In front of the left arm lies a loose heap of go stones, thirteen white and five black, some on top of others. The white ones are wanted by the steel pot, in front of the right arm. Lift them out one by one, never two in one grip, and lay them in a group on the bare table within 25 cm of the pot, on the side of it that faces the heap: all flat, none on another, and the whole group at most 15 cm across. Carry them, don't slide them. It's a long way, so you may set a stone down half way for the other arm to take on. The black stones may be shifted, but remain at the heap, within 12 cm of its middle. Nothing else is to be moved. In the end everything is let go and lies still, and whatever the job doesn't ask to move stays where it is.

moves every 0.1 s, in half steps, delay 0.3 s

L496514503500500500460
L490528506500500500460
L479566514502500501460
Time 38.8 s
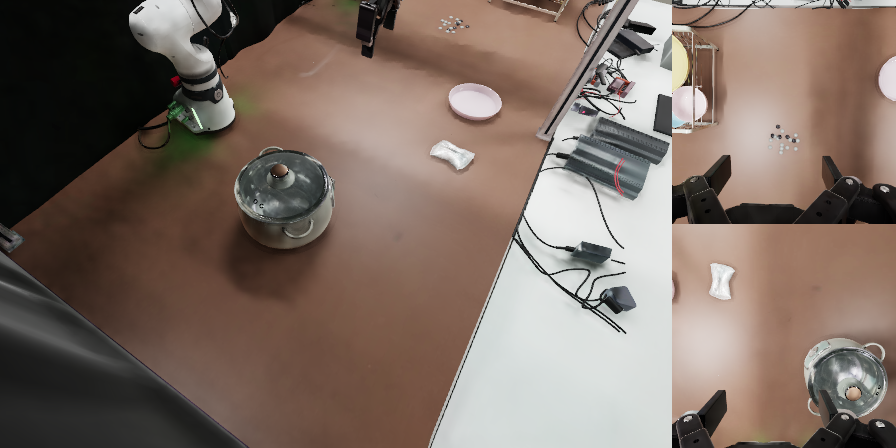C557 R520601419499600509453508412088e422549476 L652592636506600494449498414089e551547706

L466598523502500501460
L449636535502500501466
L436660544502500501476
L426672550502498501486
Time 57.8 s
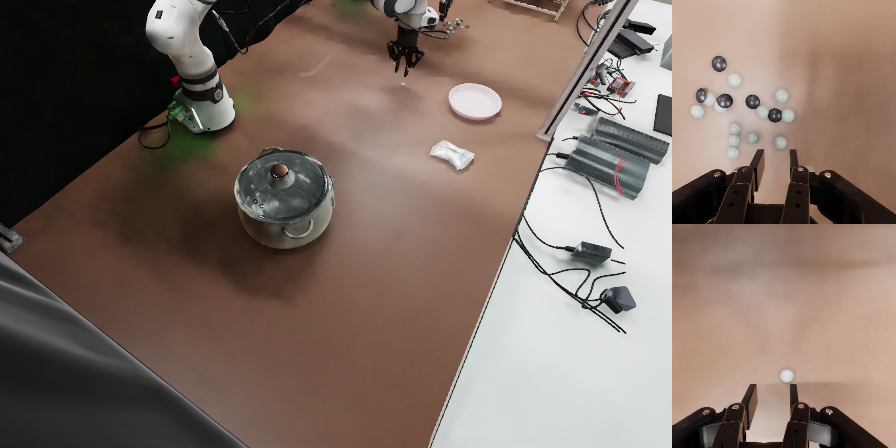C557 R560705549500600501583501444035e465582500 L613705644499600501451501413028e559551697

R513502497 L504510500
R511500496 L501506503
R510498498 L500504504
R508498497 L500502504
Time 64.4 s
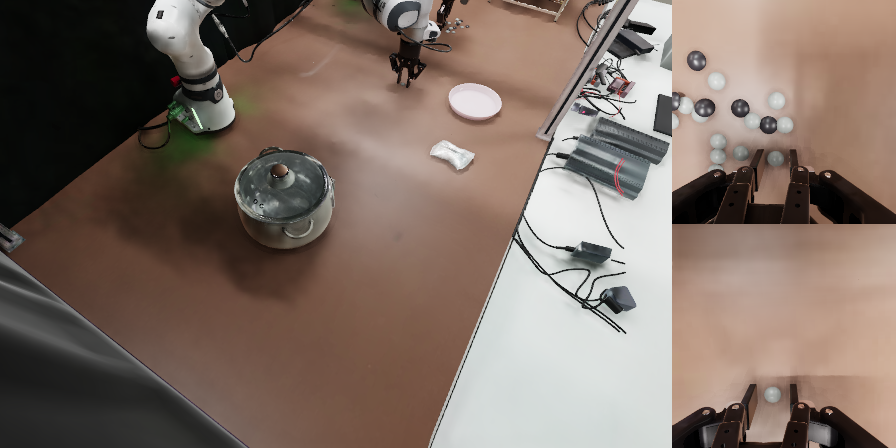C557 R564714547500600500584500446034e469589501 L613714644500600499451499413027e565556692

R492486503501500503486 L499482502500500500486
R492476503501500503486 L499466502500500500486
R486450488501500503486 L492442489
R477424475 L487422478
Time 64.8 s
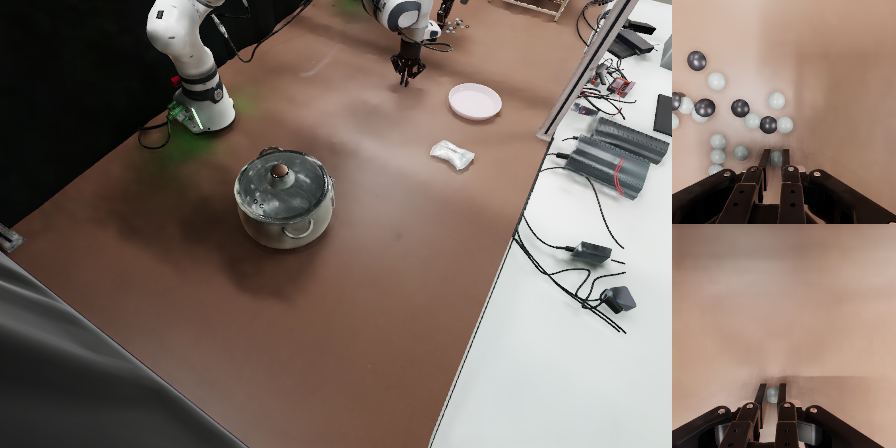C557 R564713547501600500584499446015e469589501 L613714644500600499451499413015e564555693

R454406435 L466414443500502500490
R430394398 L449414414
R401398359 L430430380499500502490
R380408333 L422448356
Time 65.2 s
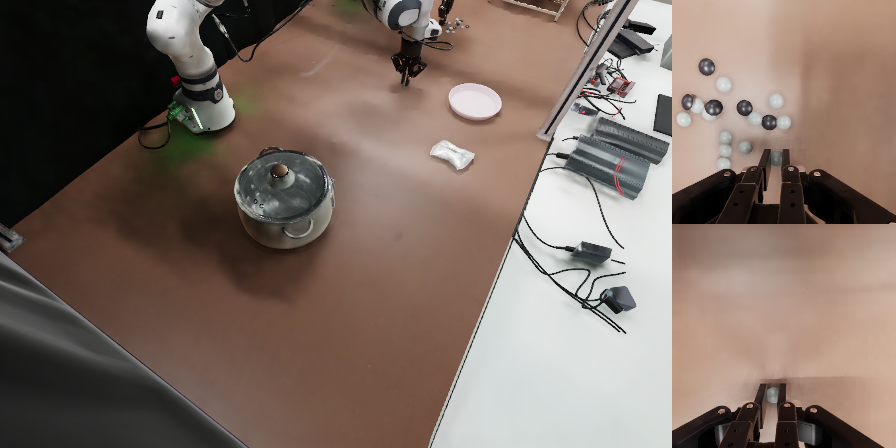C557 R565711546502600500584498446015e468587500 L613707642501600500449500414015e560553695

R368430322 L418472342500500504490
R359450322 L421490337
R356466327 L426504335499500506490
R359472335 L431516334
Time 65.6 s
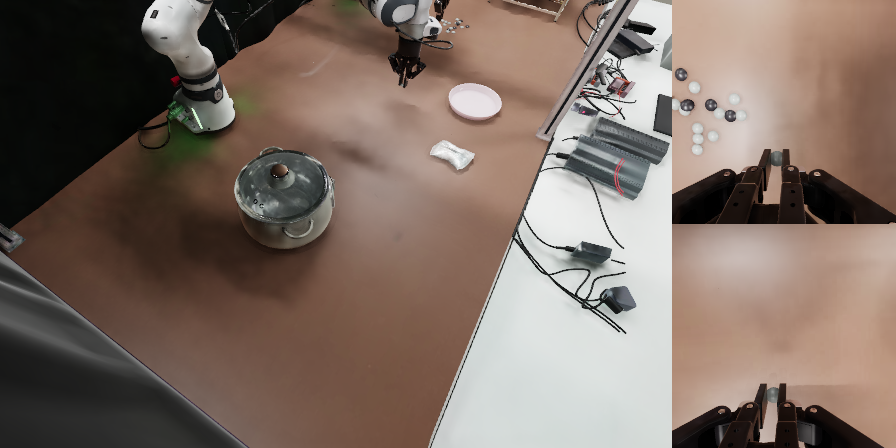C557 R558701526501600499584499445015e460574491 L603696627502600500447501415015e552550696

R363472340 L434522333502500505490
R369470342 L435524331
R371470342 L434524328503500504490
R376470342 L432524327503502504490
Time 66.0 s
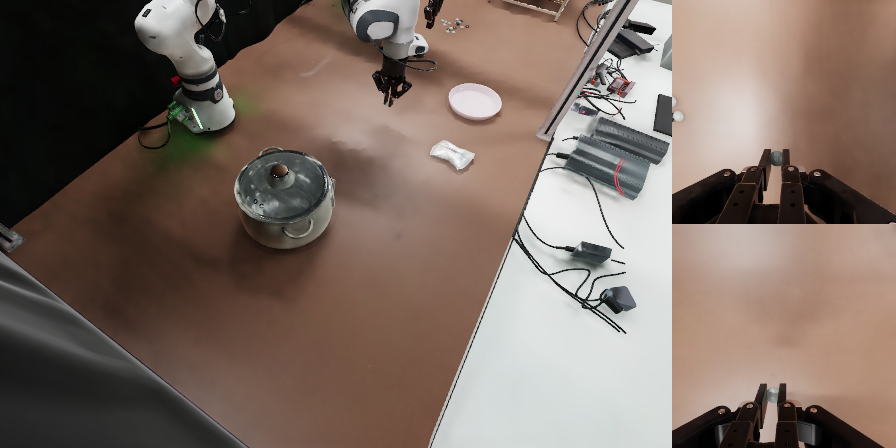C557 R542699497500600500584500445015e448563481 L590693605502600499446500416015e551552688

R375472343 L433524326
R377474344 L431524325
R380492355 L437534332501500503490
R387508365 L440546338
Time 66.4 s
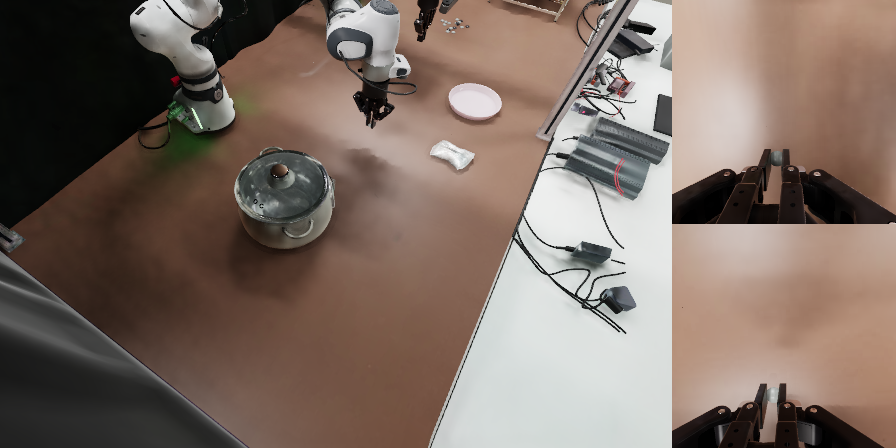C557 R526698471499600500584501445015e436556476 L579693582502600499444500417015e553559677

R403524391 L452564360503500504490
R418534414 L461576377
R445538444 L478582406
R469540464 L489580428
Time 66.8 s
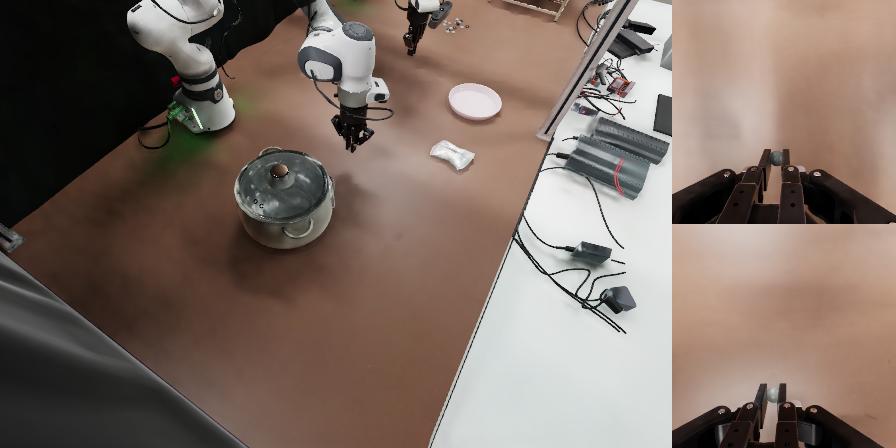C557 R510700446499600500584500445015e429554472 L567694561502600499442500418015e553568665

R491538482 L500572451
R504534491 L505562467
R510522494 L506548474
R513514493 L506536479
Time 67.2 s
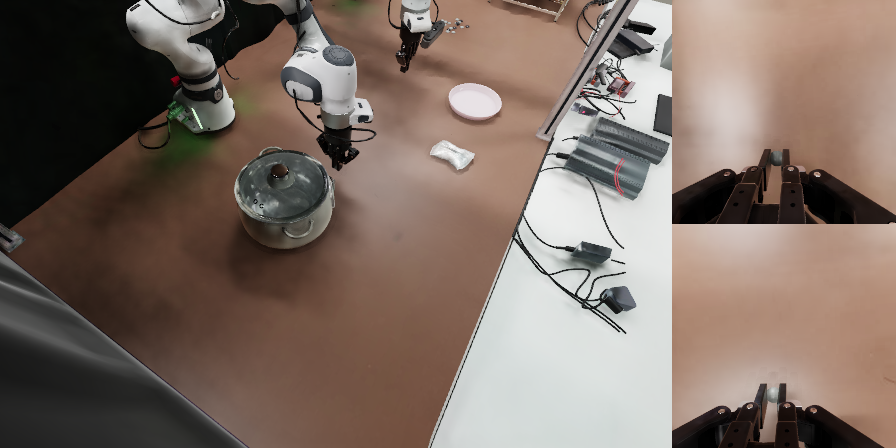C557 R501706435500600500583500445015e429555467 L562703550500600500442500419015e553579655

R513504493 L505526480
R509498496 L503522481
R508494497 L502520483
R505492498 L502520483
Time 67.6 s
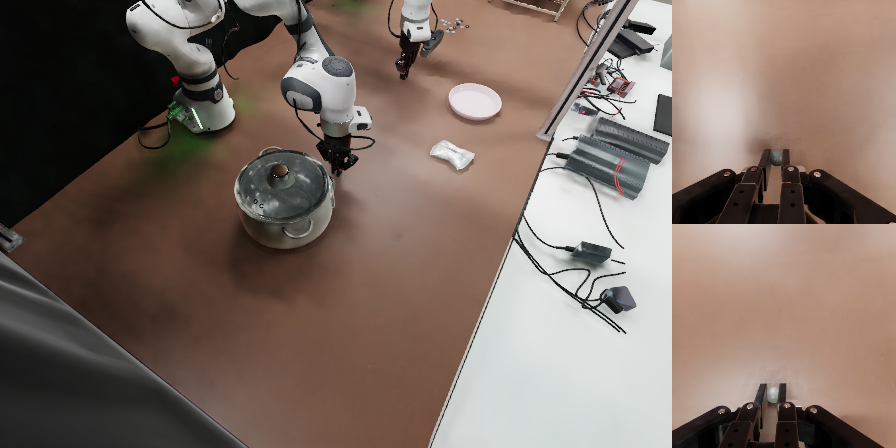C557 R501711434500600501584501446015e431558463 L562708548500600501442501419015e553584652

R505492498 L504520484
R505492498 L504520484
R504492500 L502518487
R502494501 L501514489
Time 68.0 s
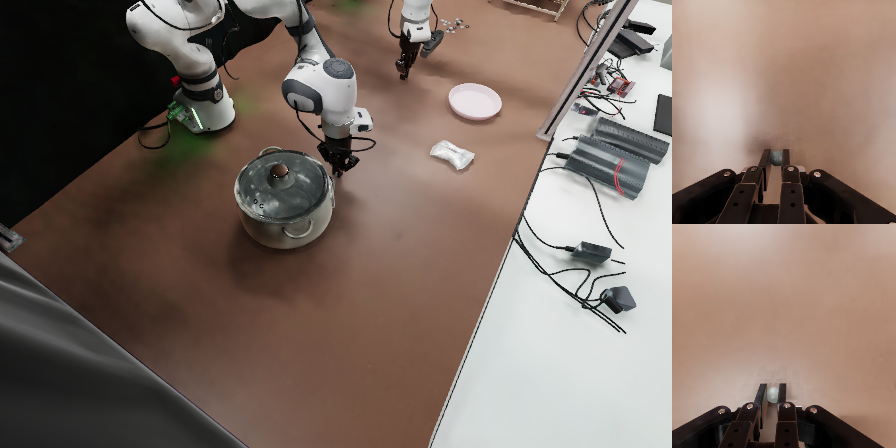C557 R502712434500600501584500446015e432558463 L562708548500600501442501418015e553584652

R499496502 L501508494
R496496503
R496496503 L500496500
R496496503 L501494503
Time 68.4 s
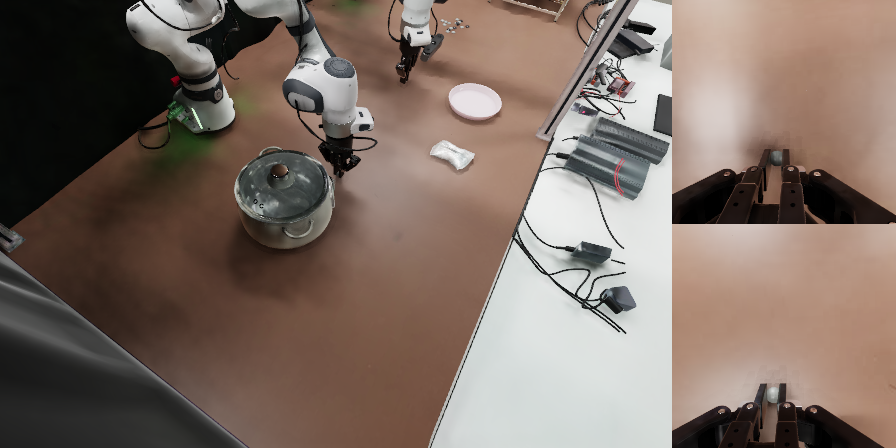C557 R503711434501600500584500446015e432558463 L563710546500600501443500418015e553587651

R496496503 L500496504
R496496503 L499496506
R496496503 L499496506
R496496503 L499496506
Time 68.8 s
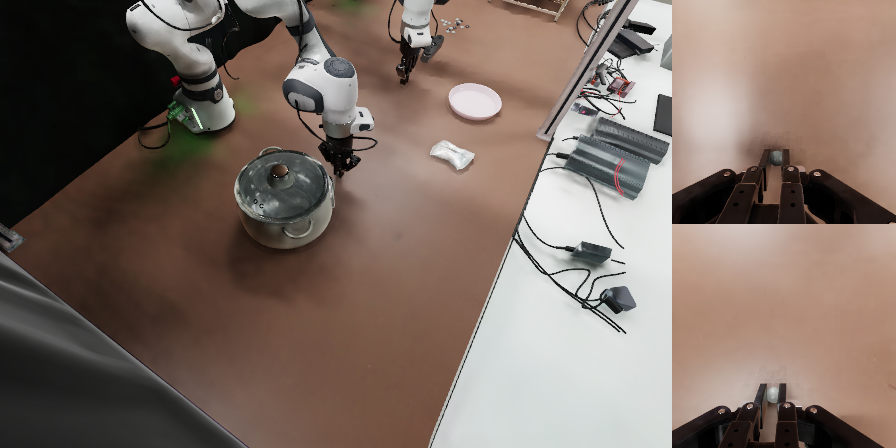C557 R503711434500600500584500446015e432558463 L563711545500600500443500418015e553587650

R497496501 L499496506
L499496506
L499496506
L500496504
L500496504
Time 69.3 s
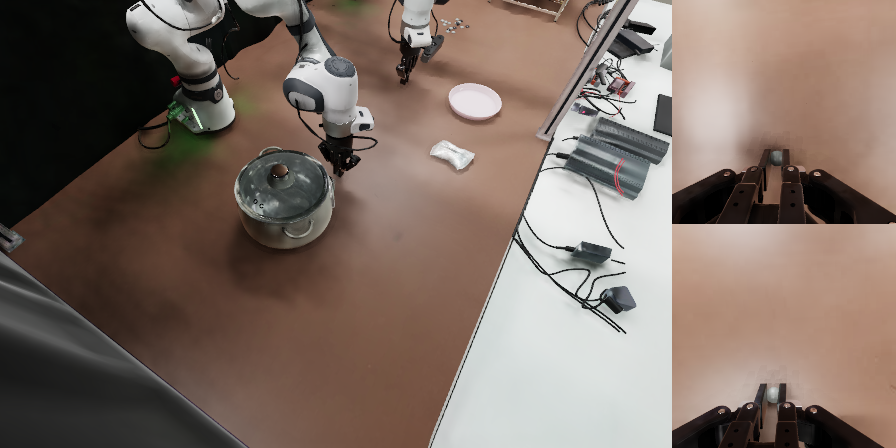C557 R503711434500600501584500446015e431558463 L563711545500600500443500418015e553587650

L500496504
L498498504
L498500504
hold
hold
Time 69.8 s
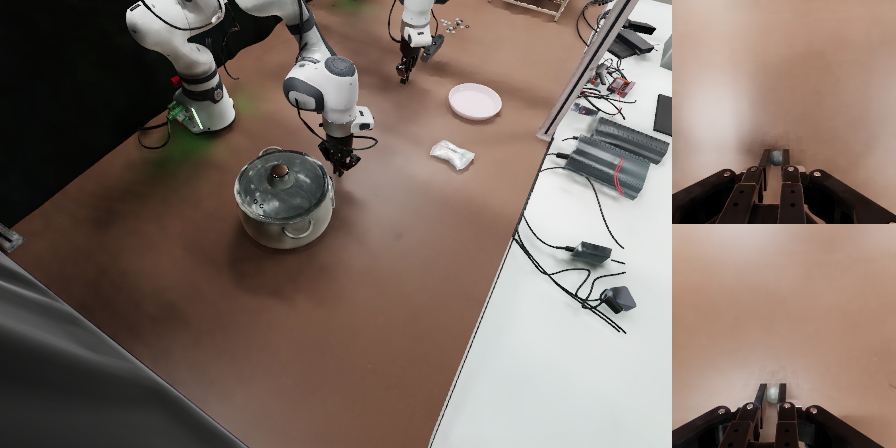C557 R503710434500600500584500446015e431558463 L563710546500600500443500418015e553587650

hold
hold
hold
R499508502 L501508498
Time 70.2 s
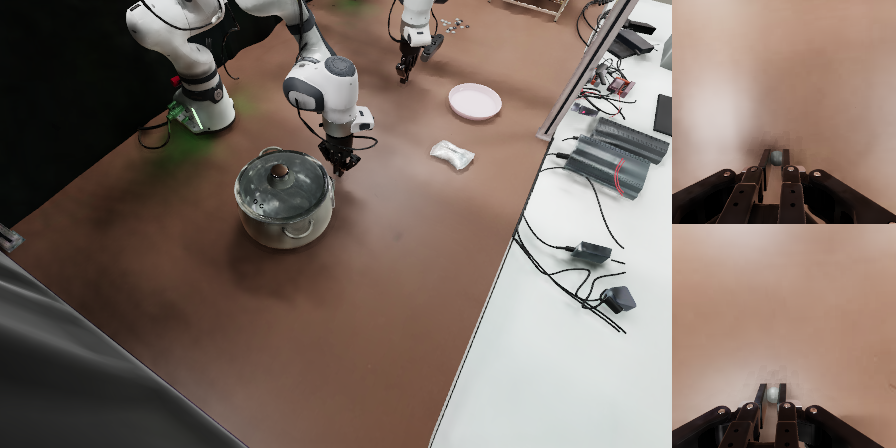C557 R503711434500600500584500446015e431558463 L563710546500600501443501418015e553587650

R500514500 L501518498
R500514500 L501520498
R501516498 L502520496
R503514499498502499514 L502516492497500501517
R504512497499502497509 L501512489496500500517
R504496497499500497509 L502496487496500500517
R506480496 L500480487496500500508
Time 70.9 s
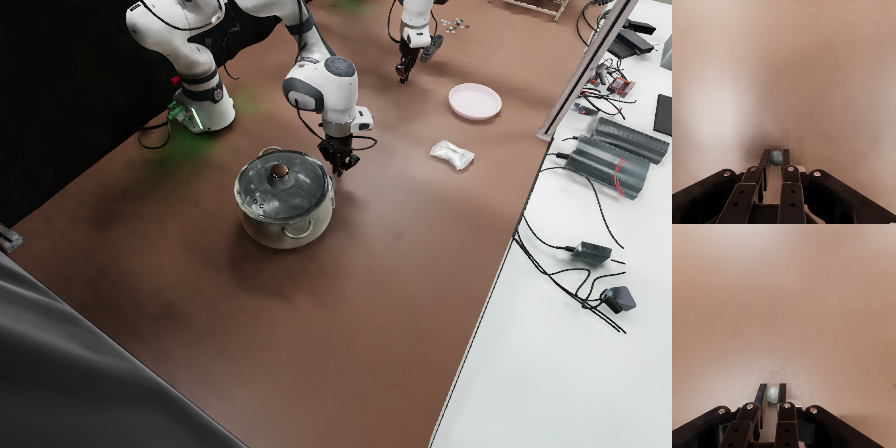C557 R502711434499600500584501446015e431558463 L563711547500600502443501418015e553587650

R513454509 L506454501
R520428523 L512432517
R537414565 L530422560497502501500
R549410598 L546418601
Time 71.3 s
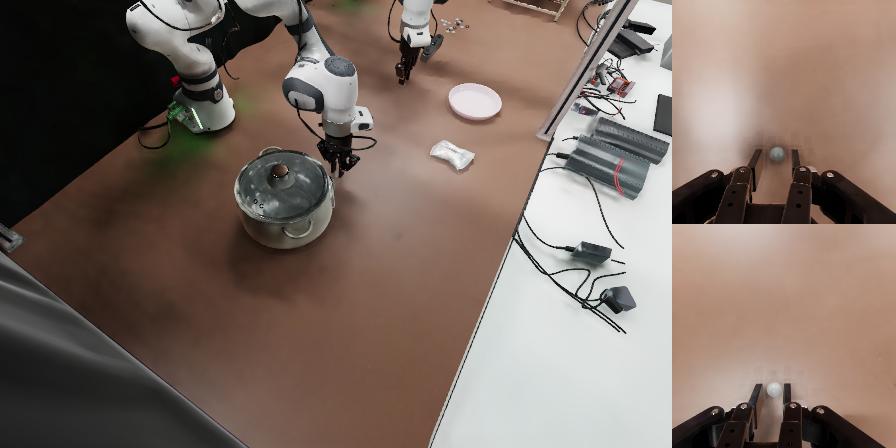C557 R502710434499600500584501446023e431557464 L563710547500600501443501418032e553586651

R565428638502502501511 L562438645500504504500
R577448664502502501511 L568458673499506506500
R586470677502502501508 L568478686496508507500
R592486678 L563490691496508507500
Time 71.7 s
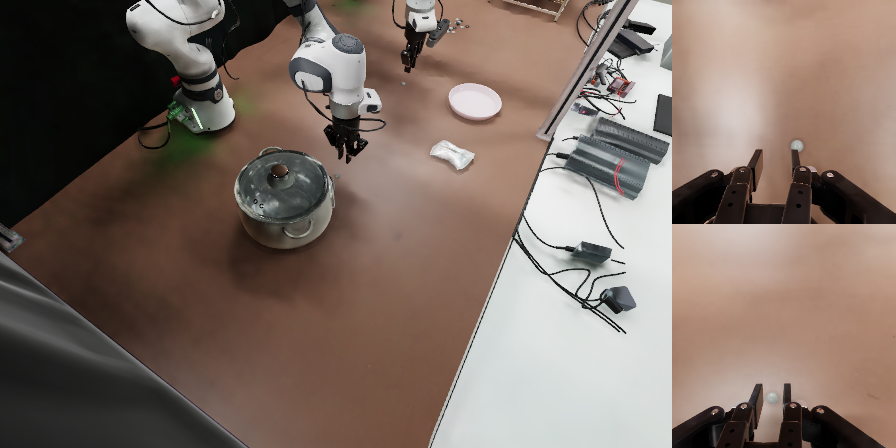C557 R508700442500600499584499446025e428554470 L569700554503600501443502418032e554577658

R596494671 L558494688495508506500
R601502665 L556492683495508506500
R606508663 L556490678493508505500
R610512665 L561488674493508505500
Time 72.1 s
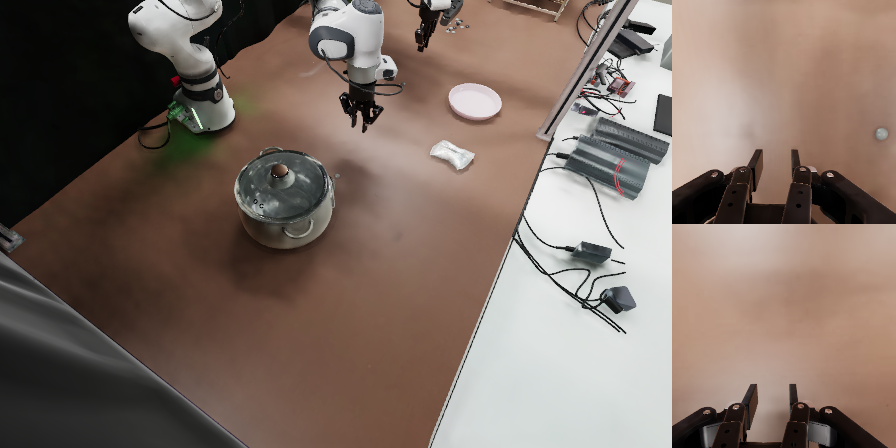C557 R520695470501600499584499446034e430553479 L583697580502600503442504419032e556563673

R611514667 L564486671492508503500
R613516668 L567486670492508503500
R614516669 L568486668491506500500
R614516669 L566488667491506500500
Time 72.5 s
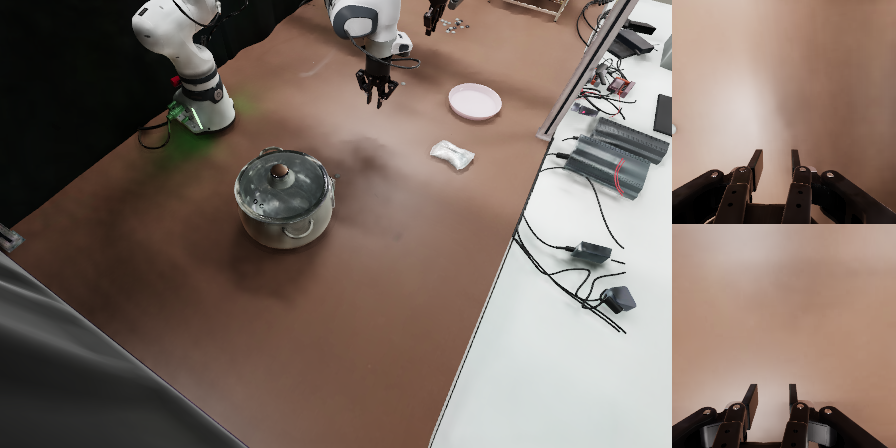C557 R533693495501600499584498446034e439556483 L594697609500600503440503420032e555554687

R612526661 L562498658492508498500
R607536652 L557506649492508498500
R595550628 L548520623494508499500
R584562605 L539530600494506499500
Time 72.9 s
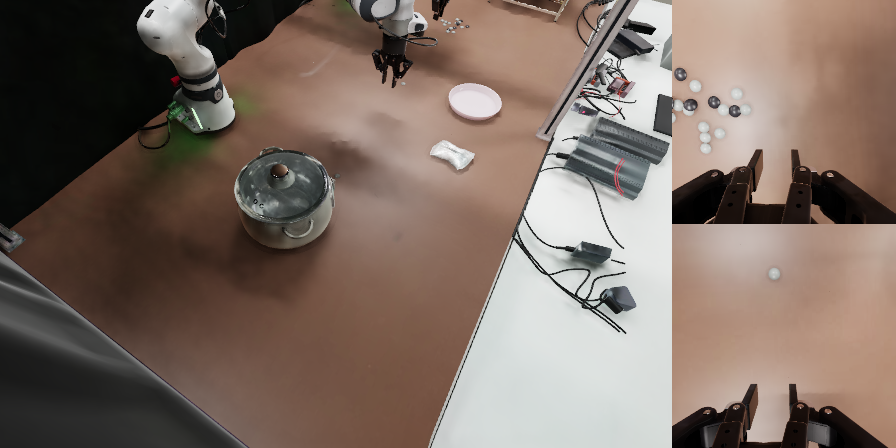C557 R547693521501600499584499446034e450564489 L605697637499600503439502421032e552549698

R565570571 L532536561494506499500
R553570547 L529540532494506499500
R538564523 L528542503494506499500
R527556509 L528544485494506499500
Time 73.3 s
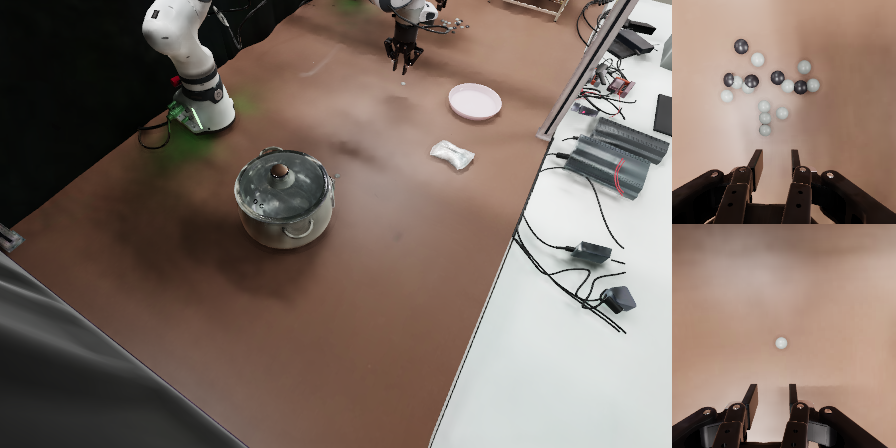C557 R558698543501600500584500446034e461576496 L612701660499600502438501422032e552547704

R519542503 L529540479496504500500
R514532503 L529534479
R513522504 L530522479
R513518506 L528516480
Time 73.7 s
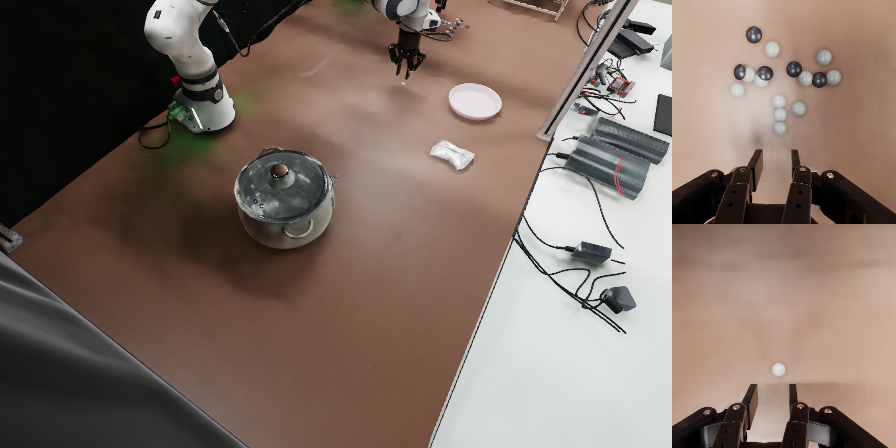C557 R561705546500600501584501446034e466582498 L613705663499600501437501422032e555548704

R511514505 L527510482496504498500
R510514503 L525508481496504498500
R510516503 L524508483496504498500
R510516503 L524508483496504498500
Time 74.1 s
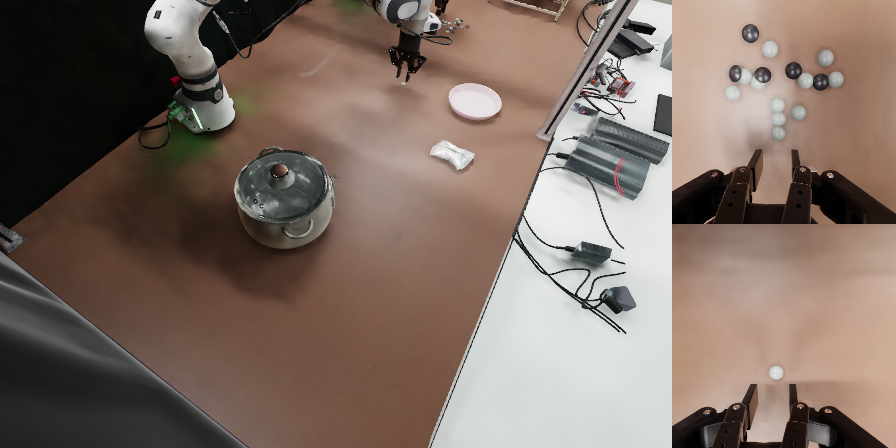C557 R562706546499600501584501445034e467584498 L614707662499600501437500422032e558550702

R507514504 L521508486
R504510504 L513508491
R504504502 L507506495
L503504499
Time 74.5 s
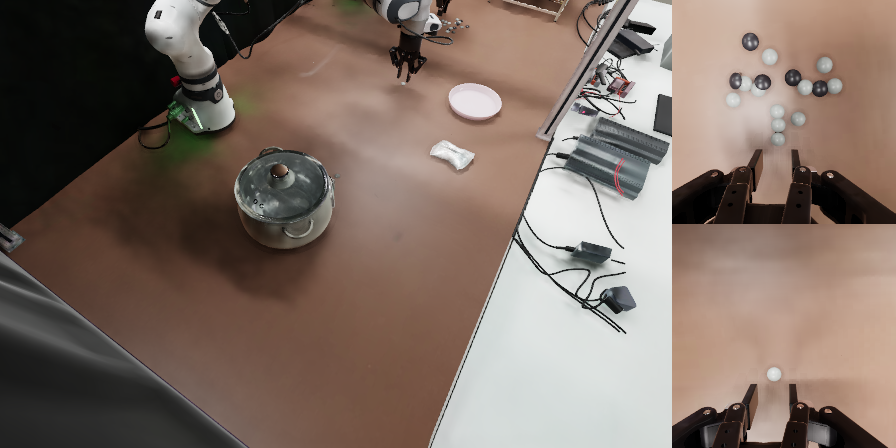C557 R563707546500600500584500445034e467585499 L615708661500600500437500423032e559550702

hold
L498496499
L496496498
R496500500 L496496498
